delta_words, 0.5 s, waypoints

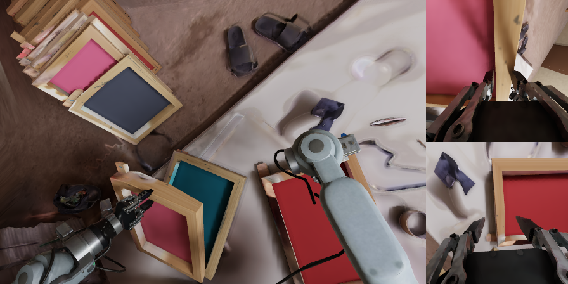R 74 790 68, 6 100 0, 29 -1 -96, 69. L -389 608 -24, 36 76 54, 25 -64 73, 32. Camera 951, -31 93 19, 95 31 0

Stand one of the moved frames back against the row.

R right 0 tipaway 0 open 1 L left 112 up 75 away 99 tipaway 12 ccw 23 tipright 2 close 32
